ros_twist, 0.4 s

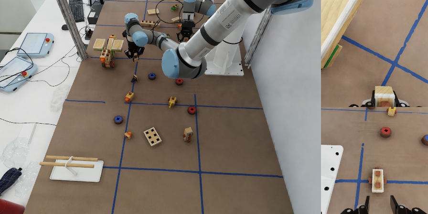R 259 -58 79, 2 47 -88, 100 1 3, 45. L 601 59 57, 2 -6 -100, -89 -46 1, 32. Camera 385 1124 1007, 2 -57 -82, -100 -4 0

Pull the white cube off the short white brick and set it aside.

right_twist: {linear: {x: 0.001, y: 0.000, z: 0.000}, angular: {x: 0.00, y: 0.00, z: 0.00}}
right_gripper: {position: 0.046}
left_twist: {linear: {x: 0.001, y: 0.000, z: -0.019}, angular: {x: 0.01, y: 0.00, z: 0.01}}
left_gripper: {position: 0.000}
